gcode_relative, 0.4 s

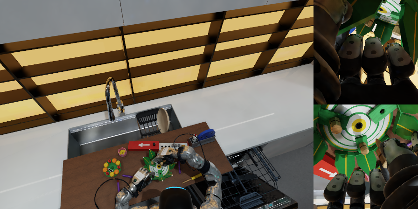R 238 46 168, -47 25 -85, -44 -90 -2, 14, tips 14 -93 141, 11 -117 139, 12 -90 92, 28 -90 92, 44 -95 87. L 179 91 127, 10 -68 -73, 80 -38 46, 4, tips -4 104 130, -7 119 129, 0 97 84, 14 99 85, 28 102 82. Camera -56 61 1038, 63 1 -78, 1 -100 -1

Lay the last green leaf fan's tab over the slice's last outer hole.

T1 G91 G1 X-11.1 Y3.9 Z-17.7 A0.2 B0.4 C2.7 S6.8
T2 G91 G1 X0.0 Y0.0 Z0.0 A0.0 B0.0 C0.0 S0.0
T2 M100 (thumb) 0.3 0.9 -0.6
